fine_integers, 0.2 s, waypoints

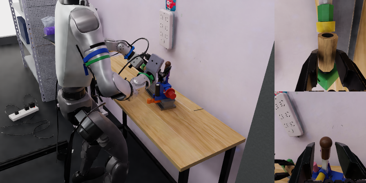R 318 -36 197, 86 49 17, 52 -81 -29, 37. L 307 140 103, 70 -20 -68, -70 -1 -71, 26. Camera -87 -875 585, 28 83 -48, 95 -32 0
31806,-3636,19680,-16999,-1928,-18576,3666,30709,13952,10294,-17431,18743,-9491,2596

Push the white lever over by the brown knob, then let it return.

32786,-3194,19660,-17066,-1895,-18552,3683,30708,13956,10292,-17432,18744,-9488,0
